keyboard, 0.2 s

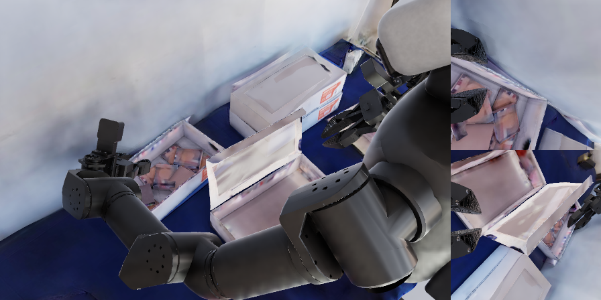R 243 896 748, -71 71 -2, -2 0 100, 21. L -226 1001 765, 25 64 72, 95 0 -33, 38. Camera 1062, 0 78 62, 100 0 0

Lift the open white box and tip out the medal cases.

R> x1 L> d15 s11 e3 x7
